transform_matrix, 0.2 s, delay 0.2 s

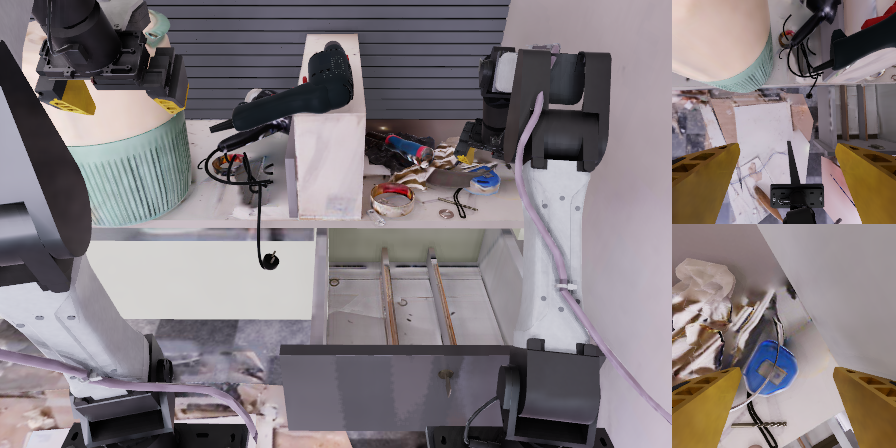R 558 -308 57, 36 -23 -90, -49 -87 3, 94. L 278 253 307, 47 -2 -88, -1 -100 1, 94. Camera -253 -2 544, 79 1 -62, 1 -100 0
right matrix: 0.794 -0.489 0.360 0.558 -0.431 -0.872 -0.234 -0.308 0.429 0.030 -0.903 0.057; gripper: 0.094
left matrix: 0.884 -0.007 0.468 0.278 0.000 -1.000 -0.015 0.253 0.468 0.013 -0.883 0.307; gripper: 0.094

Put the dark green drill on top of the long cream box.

right matrix: 0.886 -0.159 0.436 0.561 -0.137 -0.987 -0.081 -0.302 0.443 0.012 -0.896 0.061
left matrix: 0.883 -0.008 0.469 0.278 0.000 -1.000 -0.015 0.253 0.469 0.014 -0.883 0.307
